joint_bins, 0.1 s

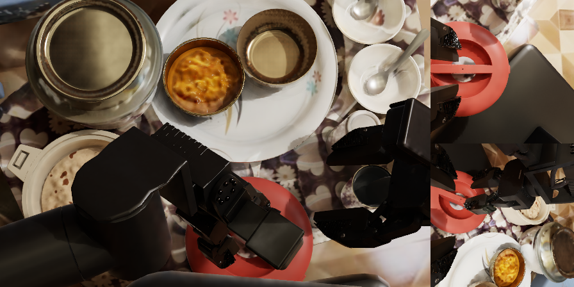R joints 25 -44 5 -146 -7 57 48, 245 -124 197, 16 64 -75, 90 -41 -16, 64. L joints -38 30 -84 -110 -28 30 -73, 212 -25 82, -25 -24 -94, -69 72 1, 33. Camera 154 23 951, 22 -3 -98, -16 -99 0

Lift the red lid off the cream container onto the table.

128 128 128 128 128 128 128 198 129 131 133 122 127 129 123 105
